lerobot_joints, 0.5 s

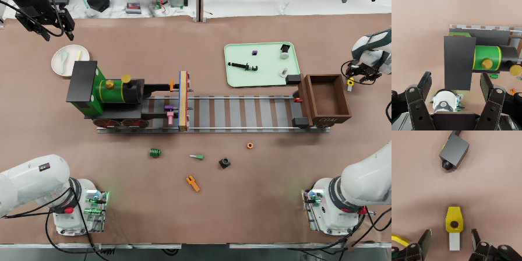R joints -3 29 -19 -121 20 151 -20, 546 -758 42, 5 -3 -100, -27 -96 1, 58. L joints 24 -23 -28 -114 -10 95 -3, 445 457 456, -1 1 -100, 3 -100 -1, 70. Camera -92 21 1039, 35 1 -94, 0 -100 -1
{"right_j1.pos": -2.9, "right_j2.pos": 29.3, "right_j3.pos": -19.4, "right_j4.pos": -120.6, "right_j5.pos": 20.4, "right_j6.pos": 151.1, "right_j7.pos": -20.0, "right_grip.pos": 68, "left_j1.pos": 24.1, "left_j2.pos": -23.1, "left_j3.pos": -28.4, "left_j4.pos": -114.2, "left_j5.pos": -9.8, "left_j6.pos": 94.8, "left_j7.pos": -2.5, "left_grip.pos": 82}

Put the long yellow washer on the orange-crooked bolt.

{"right_j1.pos": -4.4, "right_j2.pos": 32.9, "right_j3.pos": -17.9, "right_j4.pos": -118.7, "right_j5.pos": 21.3, "right_j6.pos": 152.5, "right_j7.pos": -20.1, "right_grip.pos": 68, "left_j1.pos": 24.1, "left_j2.pos": -23.1, "left_j3.pos": -28.4, "left_j4.pos": -114.2, "left_j5.pos": -9.8, "left_j6.pos": 94.8, "left_j7.pos": -2.5, "left_grip.pos": 81}
